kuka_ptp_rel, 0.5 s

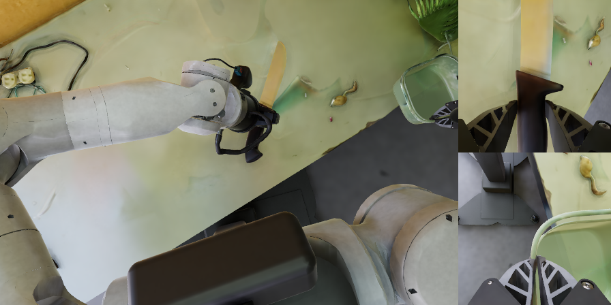R joints -163 -42 154 -105 -2 -24 76, 136 -507 78, 14 25 -96, 99 -8 12, 2. L joints 8 -74 18 -106 -145 22 43, 264 -140 66, -5 -45 -89, -54 -74 40, 29. Camera 105 -20 812, 15 -5 -99, -33 -95 0

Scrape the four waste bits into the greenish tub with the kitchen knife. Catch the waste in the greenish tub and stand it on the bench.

R: PTP_REL {A1 -1.60, A2 -1.84, A3 1.37, A4 1.25, A5 -0.37, A6 -7.72, A7 1.19}
R: GRIP(0.0)
L: PTP_REL {A1 0.18, A2 -1.46, A3 0.03, A4 3.48, A5 2.20, A6 5.66, A7 -4.51}
L: GRIP(0.0)
